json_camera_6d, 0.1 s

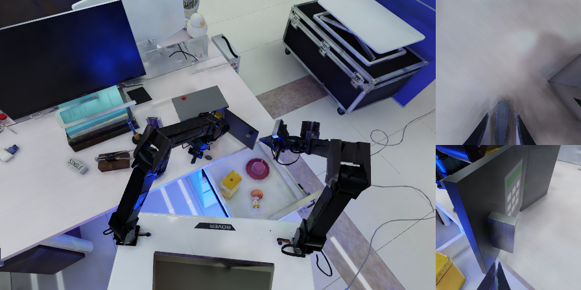R 181 -20 925, -88 -12 45, 36 -80 48, 0. L -102 24 974, -42 33 84, 29 -83 47, 24. Camera 873, 2 -50 -87
{"right": {"position": [0.181, -0.020, 0.925], "rotation": [-0.303, -0.581, -0.755, 0.356, -0.804, 0.476], "gripper": 0.000}, "left": {"position": [-0.102, 0.024, 0.974], "rotation": [-0.859, -0.446, -0.252, 0.292, -0.830, 0.475], "gripper": 0.024}}

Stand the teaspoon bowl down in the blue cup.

{"right": {"position": [0.181, -0.020, 0.925], "rotation": [-0.304, -0.581, -0.755, 0.357, -0.804, 0.475], "gripper": 0.000}, "left": {"position": [-0.102, 0.025, 0.975], "rotation": [-0.860, -0.447, -0.247, 0.292, -0.827, 0.481], "gripper": 0.015}}
